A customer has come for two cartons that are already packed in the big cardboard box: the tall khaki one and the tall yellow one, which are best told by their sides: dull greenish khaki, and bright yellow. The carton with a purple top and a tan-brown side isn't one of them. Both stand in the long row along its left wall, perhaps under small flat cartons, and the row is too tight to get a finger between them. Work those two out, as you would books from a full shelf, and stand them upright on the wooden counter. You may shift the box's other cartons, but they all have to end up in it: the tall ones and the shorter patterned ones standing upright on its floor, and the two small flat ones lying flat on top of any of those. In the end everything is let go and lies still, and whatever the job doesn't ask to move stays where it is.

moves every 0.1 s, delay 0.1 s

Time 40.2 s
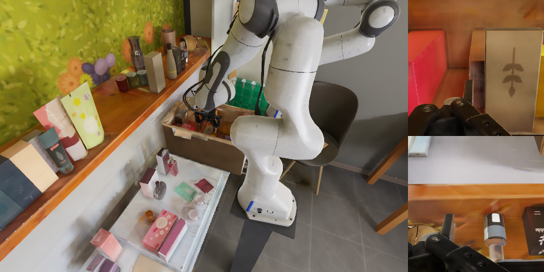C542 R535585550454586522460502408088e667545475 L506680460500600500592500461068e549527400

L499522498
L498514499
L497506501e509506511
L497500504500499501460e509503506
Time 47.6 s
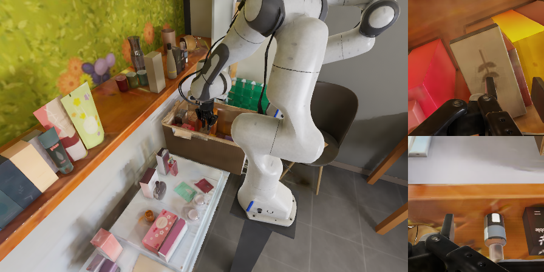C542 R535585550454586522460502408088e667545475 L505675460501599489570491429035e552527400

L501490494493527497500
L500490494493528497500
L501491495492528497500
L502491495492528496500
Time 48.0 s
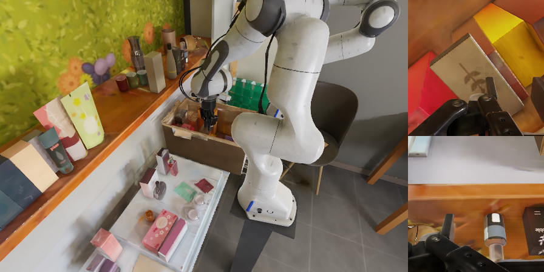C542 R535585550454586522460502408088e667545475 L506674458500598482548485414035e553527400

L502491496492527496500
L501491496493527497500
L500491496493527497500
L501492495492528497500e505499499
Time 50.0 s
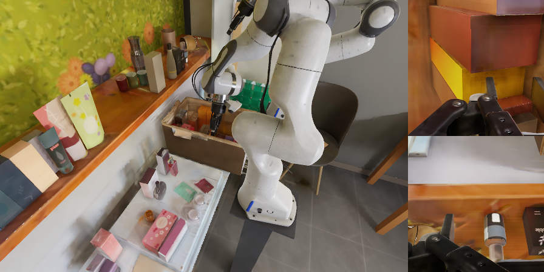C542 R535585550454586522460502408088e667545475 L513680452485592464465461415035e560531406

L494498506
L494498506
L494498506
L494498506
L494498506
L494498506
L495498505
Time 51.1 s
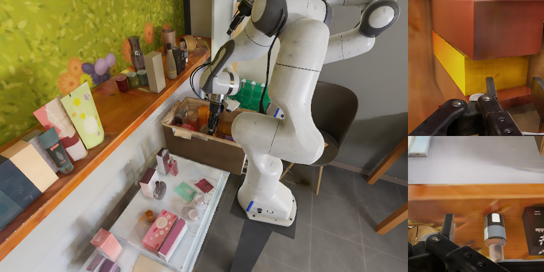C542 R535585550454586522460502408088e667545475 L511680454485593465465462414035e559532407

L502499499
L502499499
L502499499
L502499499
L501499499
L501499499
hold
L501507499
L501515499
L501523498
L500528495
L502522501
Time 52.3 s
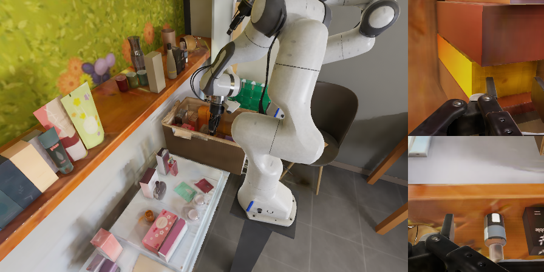C542 R535585550454586522460502408088e667545475 L512683454486593466464463414035e559533409

L503515507
L505508513500501500529
L505507515499501500529
L504508511500500500526e508510511
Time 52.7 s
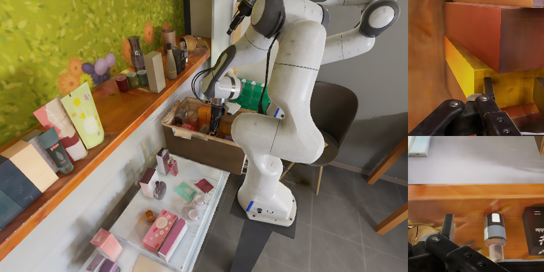C542 R535585550454586522460502408088e667545475 L513686457486593467464464414043e560535412

L502509507501500499517e507508509
L500510500506500497507
L499510495511500496500
L499510492517500494500
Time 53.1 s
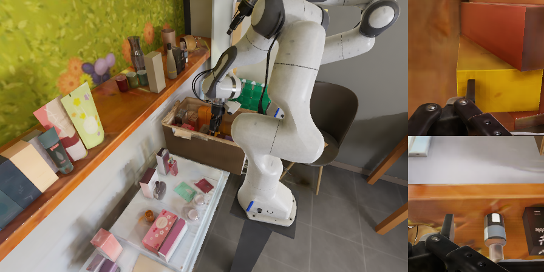C542 R535585550454586522460502408088e667545475 L515687460489595471463469412065e560536412

L499509488520500492500
L499504487522500490500
L498499487522500490500e469485480
L499498493515500493500e484491488
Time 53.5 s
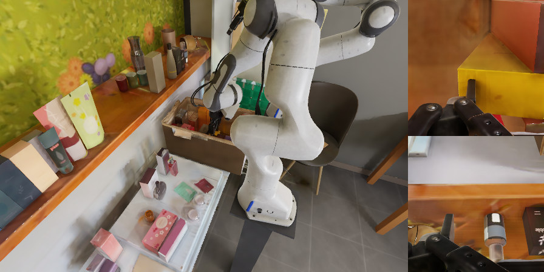C542 R535585550454586522460502408088e667545475 L515689462497600493462493408064e554533410

L501497499508500497500
L505498506504501500500
L506499508
L506501508500501501512e518505507
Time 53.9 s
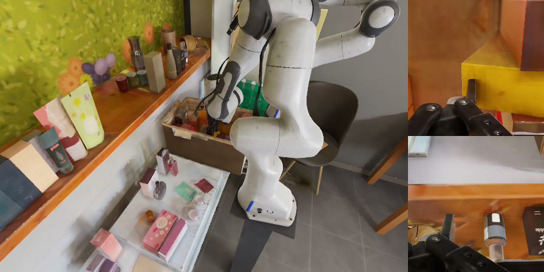C542 R535585550454586522460502408088e667545475 L514689461502600503462503408064e551532408

L505503508498501501512e523508511
L504506508496501502509
L504508506493501502512
L501510503491500503512
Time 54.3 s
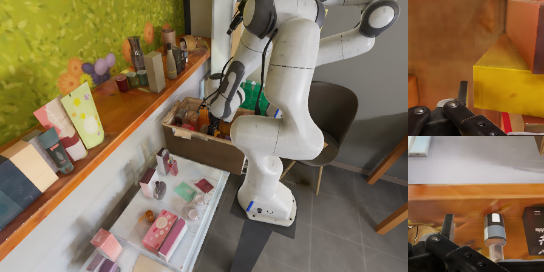C542 R535585550454586522460502408088e667545475 L515689463500600502461502408078e555533409

L499508501492499503508
L499505500494498502500
L499503500496498501500
L499501499497498500500
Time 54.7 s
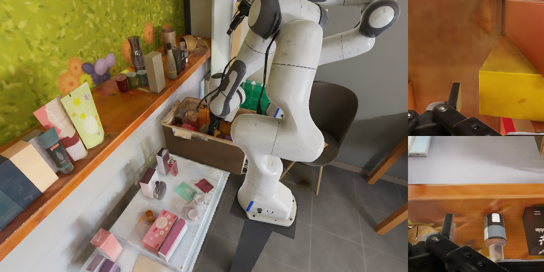C542 R535585550454586522460502408088e667545475 L516691464498600498460497408087e559535412

L500500499497499500500
Le508502502
hold
hold
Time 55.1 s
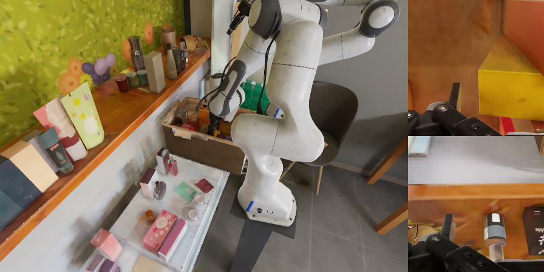C542 R535585550454586522460502408088e667545475 L515692464498600497460497408087e559536413

hold
hold
hold
hold
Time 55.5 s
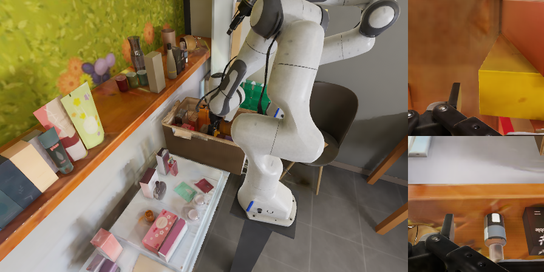C542 R535585550454586522460502408088e667545475 L515692464498600496460496408087e560536413

hold
hold
hold
hold
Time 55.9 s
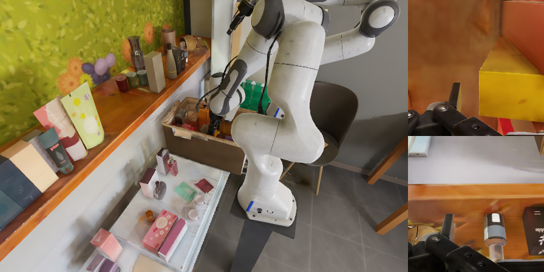C542 R535585550454586522460502408088e667545475 L516692464498600495461495408087e561536413

hold
L500505502
L501511504
L501513505498500501500
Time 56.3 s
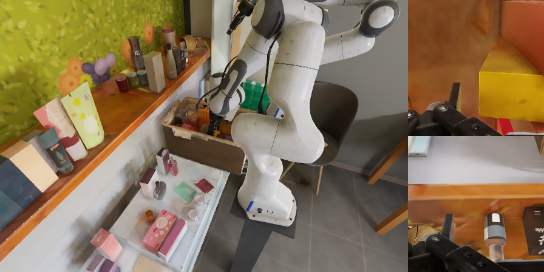C542 R535585550454586522460502408088e667545475 L516692464498600495461494408087e562537414

L501514505496499502500
L500511503490499504500e526521516
L499508501486500507500e535524516
L497504499483500509500
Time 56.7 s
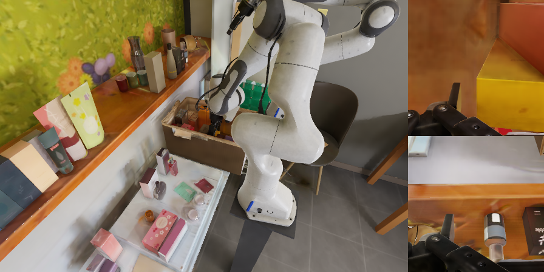C542 R535585550454586522460502408088e667545475 L516695464497599488462488408087e565540417

L495504498482501510500
L494504498487500507460
L493504500493500505460
L494503500497500503460
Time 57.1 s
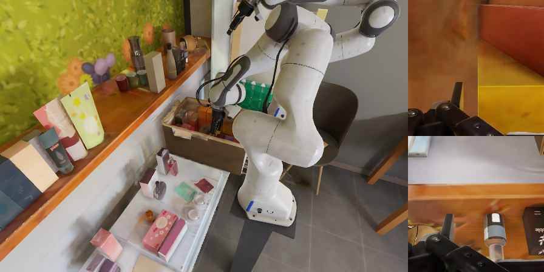C542 R535585550454586522460502408088e667545475 L516695463489596473463471412079e574545420

L496502499498500501460
L497503498499500500460
L497503498499500500460
L497503498499500500460
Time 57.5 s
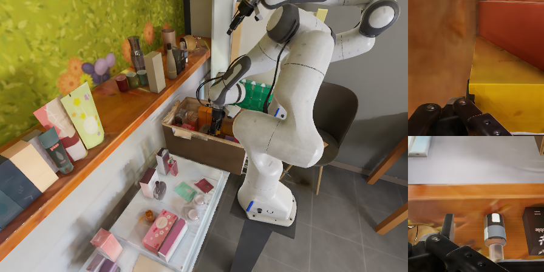C542 R535585550454586522460502408088e667545475 L516695463488595471463469412065e575547420

L497503498
L497503498
L498503498
L498503498
L505490499
L513477500
L517455512505500498490
L522438523511500495490
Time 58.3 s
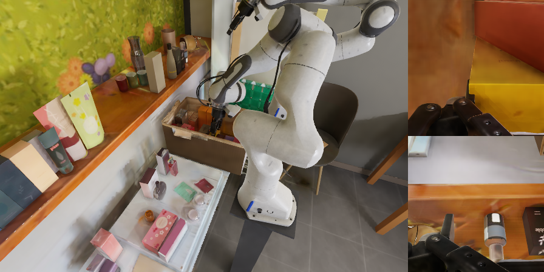C542 R535585550454586522460502408088e667545475 L516693463487594470464467413065e576546419

L523423526515500492490
L522417520516500489490e467439430
L519415508515499488490e453438421
L518420498513499488490
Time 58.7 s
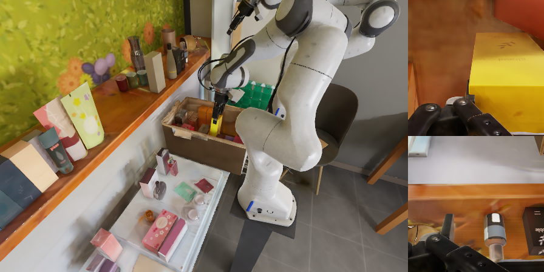C542 R535585550454586522460502408088e667545475 L518672474486597482463478410065e575535406

L519445491508500489490
L522465487505500488490
L522476487504500488490
L520485490503500490490e493491474
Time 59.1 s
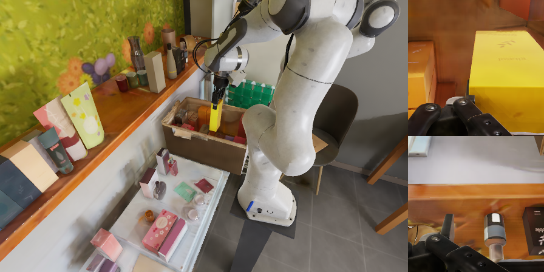C542 R535585550454586522460502408088e667545475 L517651474490599491463488408065e564523388

L518470492504501491490e530498475
L509452492505502494490
L498434492506503497490
L479428493506503499490
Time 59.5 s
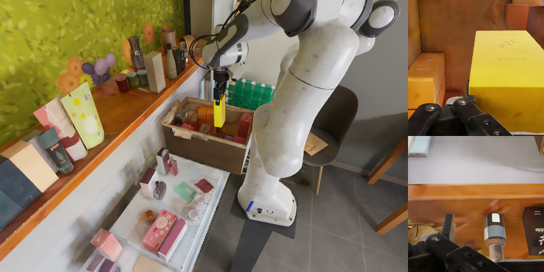C542 R535585550454586522460502408088e667545475 L520641473500600495464495407065e565521380

L466431491505503500490
L453444489503503499490
L446456488501503497490
L441464490500503495490
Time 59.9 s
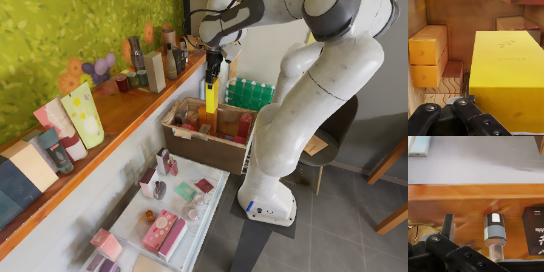C542 R535585550454586522460502408088e667545475 L509618471496600500464499407065e575522375

L436467491499503495490
L435467493499504495490
L435467496499504494490
L435468497500504494490
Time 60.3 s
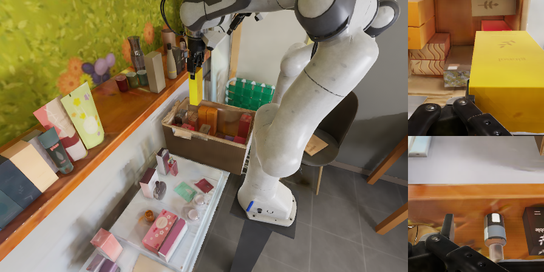C542 R535585550454586522460502408088e667545475 L489604467494600500464498407065e569521376

L435468499500504493490
L441477500500504493490
L446485502500505493490
L452492504501505493490
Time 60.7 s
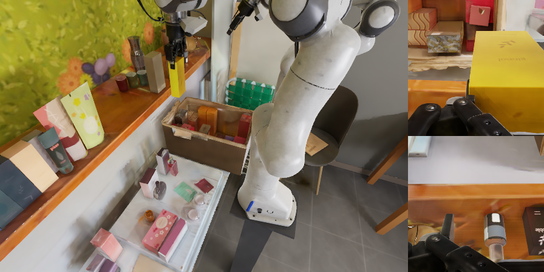C542 R535585550454586522460502408088e667545475 L469592465494600499465497406065e556519377

L465499506501505493490
L465504507501504493490
L462508507501504493490
L457510507501504494490
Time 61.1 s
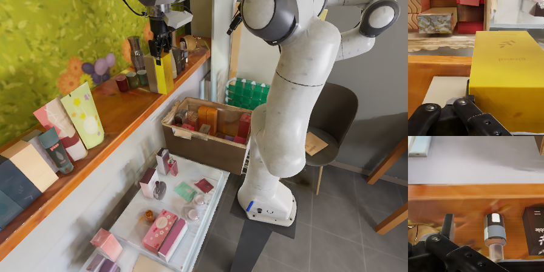C542 R535585550454586522460502408088e667545475 L457588464495600499463497407065e542520377

L465511507502503493490
L464515508502502493490
L462518509502502494490
L459519509501502494490
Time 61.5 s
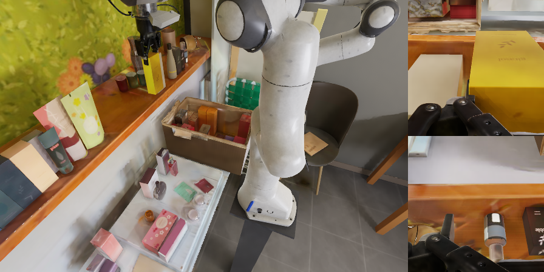C542 R535585550454586522460502408088e667545475 L444588463495600499463497407065e530522377

L466519510502502494490
L472524511502502494490e458520508
L478526512502502494490e465518509
L483526511501503495490
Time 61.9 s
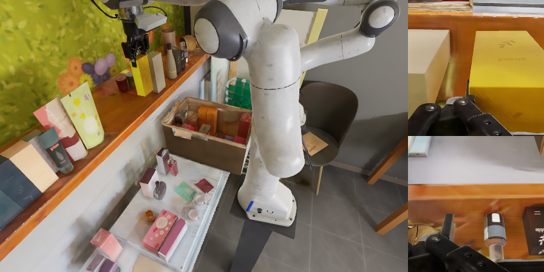C542 R535585550454586522460502408088e667545475 L433590462496600499463498407065e520526377

L488524511501504495490
L494524510501504495490
L499524509501504496490
L503525508500504496490
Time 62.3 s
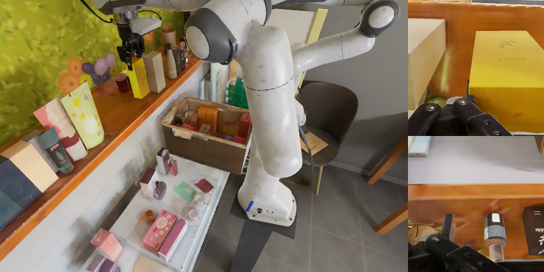C542 R535585550454586522460502408088e667545475 L428593463497600500464499407065e515528378

L504525508500504497490
L505526508501504497490
L506527507501504497490
L505527507501503497490
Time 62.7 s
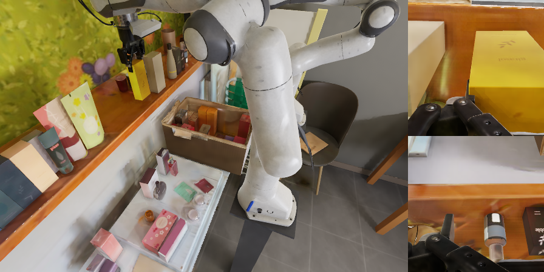C542 R535585550454586522460502408088e667545475 L429595463498600499463498407065e514529378

L504524507501503498490
L503522507502503498490
L503520508502503498490
L503519507502503498490
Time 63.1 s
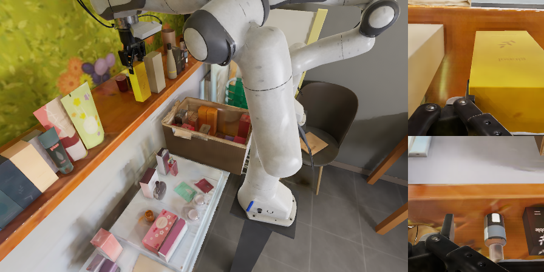C542 R535585550454586522460502408088e667545475 L429597463498600498463498407065e514529378

L504518507502503498490
L504518507502503498490
L504518507502503498490
L504518507502503498490
L504518507502503498490
L504516506501503498490
L503511505501503498490
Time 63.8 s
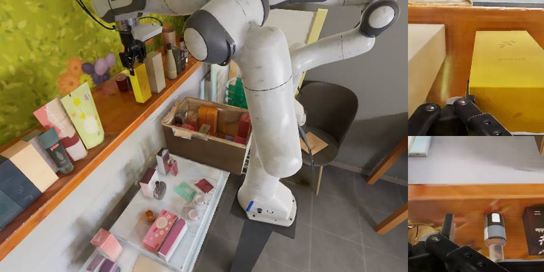C542 R535585550454586522460502408088e667545475 L429600464498600499463498407065e514529378

L502506504501502498490
L502504504501502498490
L502504504501502498490
L502504504
L502504504501502498490
L502504504
L502504504
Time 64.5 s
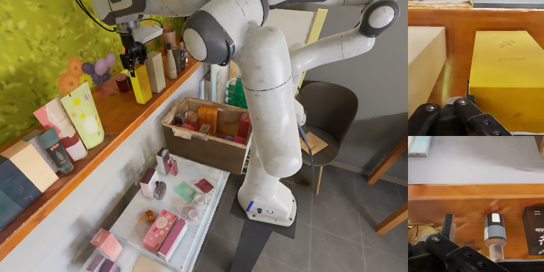C542 R535585550454586522460502408088e667545475 L429601464499600499462498408065e514529378

L502504503
L502504503
L502504503
L502504503
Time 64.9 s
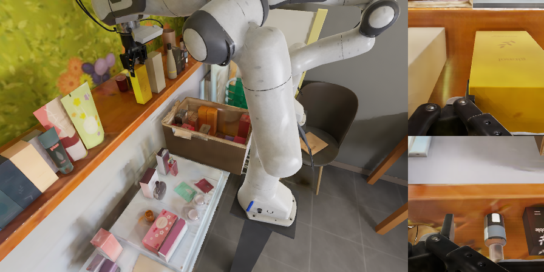C542 R535585550454586522460502408088e667545475 L429601464499600499461499408065e514529378

L501503502501500498522
L501502501501500498522
L501498501501500498522
L499492500500500500515
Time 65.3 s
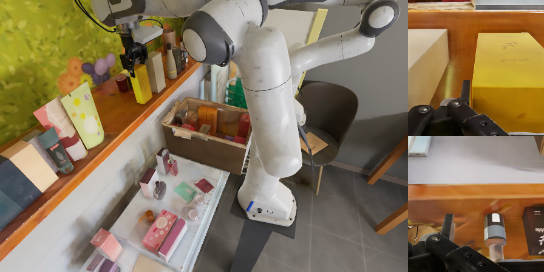C542 R535585550454586522460502408088e667545475 L430602464500600500461500408077e514529378

L501471498500500501506
L503452496
L519441488
L533437480
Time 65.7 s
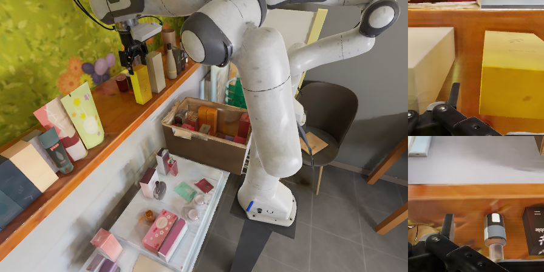C542 R535585550454586522460502408088e667545475 L430597466502600502460503408087e514529378

L547440472497499502500
L555443465496499502500
L543462466495499503500
L528479470494499503500
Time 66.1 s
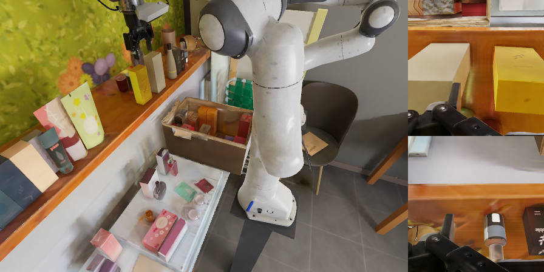C542 R535585550454586522460502408088e667545475 L441580464503600505460506409087e524524377

L514494476495499503500
L507501481495498501500
L503502484496498501500
L502500486497498501500
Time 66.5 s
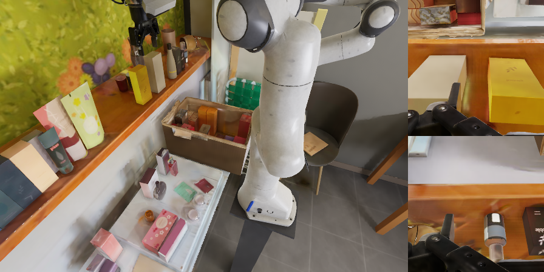C542 R535585550454586522460502408088e667545475 L446577460501600503460503409087e532522376

L502498487497499501500
L502496488497499502500
L502496488497499502500
L502496488497499502500
L502496488497499502500
L502496488497498502500
L502496488497498502500
L502496488497498502500
L502496488497498502500
L502496488497498502500
L502496489497499502500
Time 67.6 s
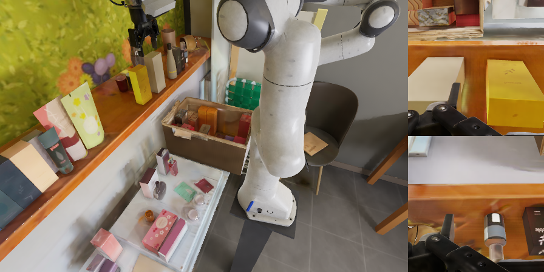C542 R535585550454586522460502408088e667545475 L446578459502600502460503408087e532521376

L503497491
L503498494
L502500496
L501500497
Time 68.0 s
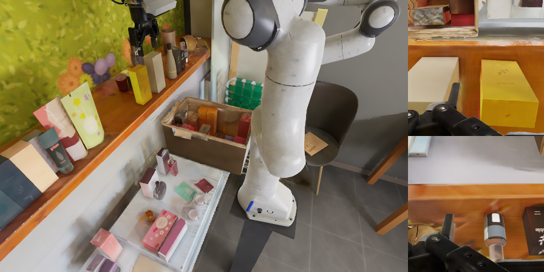C542 R535585550454586522460502408088e667545475 L446577458500600501461501408087e534521376

L500500497
L500500497
L500500498
L500500498
L500500498
L500500498
L500500498
L500499498
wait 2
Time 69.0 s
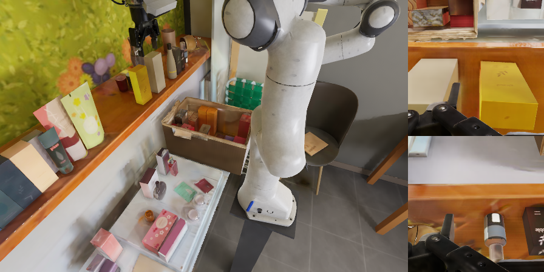C542 R535585550454586522460502408088e667545475 L447577457500600500461501408087e534521376

hold
hold
hold
hold
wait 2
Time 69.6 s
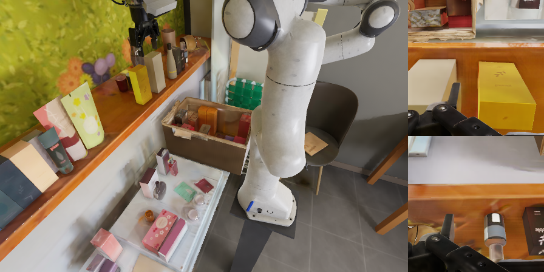C542 R535585550454586522460502408088e667545475 L447577457500600500460500408087e534521376

hold
hold
hold
hold
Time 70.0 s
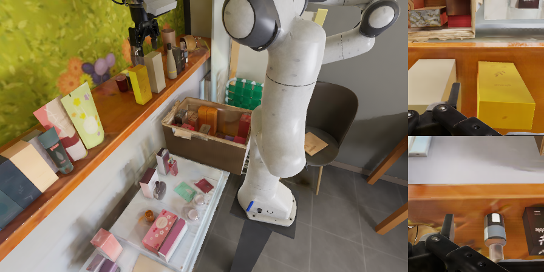C542 R535585550454586522460502408088e667545475 L447577457500600500460499408087e534521376

hold
hold
hold
hold
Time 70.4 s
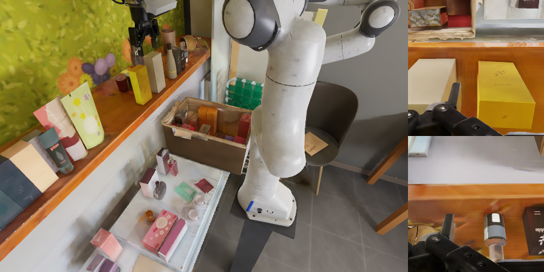C542 R535585550454586522460502408088e667545475 L447577457500600500460499408087e534521376

done
